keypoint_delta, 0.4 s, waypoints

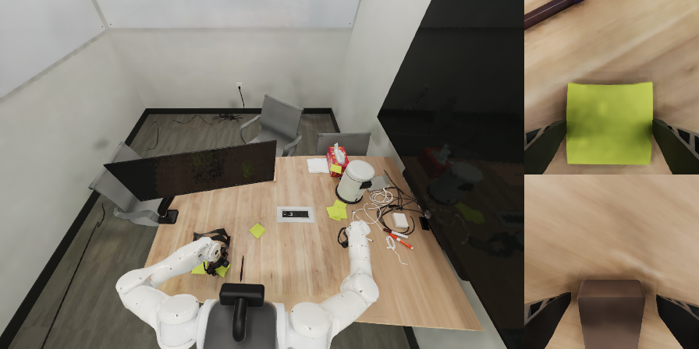R 531 1225 510, 24 96 12, -44 0 90, 79. L -240 1228 383, 10 99 -5, -48 0 -88, 74. Camera 1246, -1 76 65, 100 1 0

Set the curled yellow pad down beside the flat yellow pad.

R500504500477500547525501449 L503502500496500495502500504
